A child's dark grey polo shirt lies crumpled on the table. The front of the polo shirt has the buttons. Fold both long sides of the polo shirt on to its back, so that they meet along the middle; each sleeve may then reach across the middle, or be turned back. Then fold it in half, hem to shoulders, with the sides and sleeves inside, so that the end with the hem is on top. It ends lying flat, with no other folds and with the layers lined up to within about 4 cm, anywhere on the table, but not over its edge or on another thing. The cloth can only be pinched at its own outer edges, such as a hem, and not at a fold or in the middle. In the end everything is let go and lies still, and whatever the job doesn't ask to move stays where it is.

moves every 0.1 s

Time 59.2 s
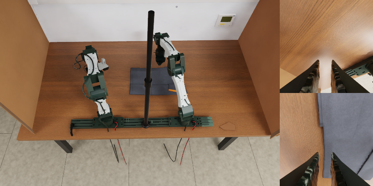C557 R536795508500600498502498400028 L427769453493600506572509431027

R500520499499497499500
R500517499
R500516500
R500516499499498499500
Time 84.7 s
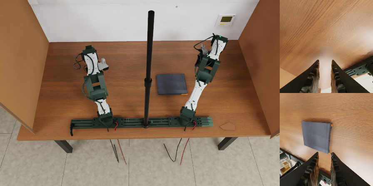C557 R596766478458590510591541505028 L427769453493600506572509431027

R505503501497501496500
R504503502498501497500
R503502502498500497500
R502502502
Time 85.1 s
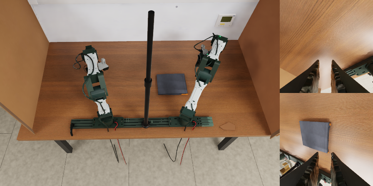C557 R597766478461591509592539504028 L427769453493600506572509431027

R501502502
R501503501
R501503501
R500504501
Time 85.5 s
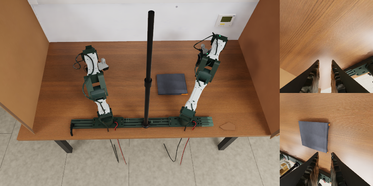C557 R597766478462592509593538504028 L427769453493600506572509431027

R500505501
R499504501
R499502500
hold
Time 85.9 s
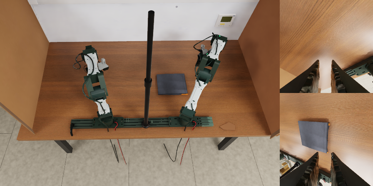C557 R597767478461592508592538504028 L427769453493600506572509431027

hold
hold
hold
hold
